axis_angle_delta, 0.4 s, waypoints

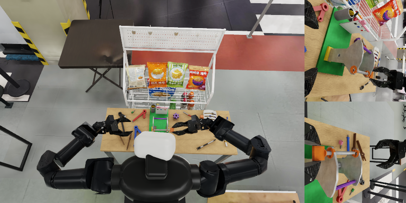R 356 -137 151, 2 87 -50, 100 -2 2, 30. L 384 152 147, 24 -85 -47, -96 -28 0, 79. Camera -112 20 1347, 50 -1 -86, 0 -100 1

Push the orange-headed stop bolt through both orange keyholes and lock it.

right position: -0.1 -0.3 -0.2; rotation: 0.84 0.03 -0.54 1.8; gripper: 0.0
left position: 0.0 0.0 0.0; gripper: 8.0
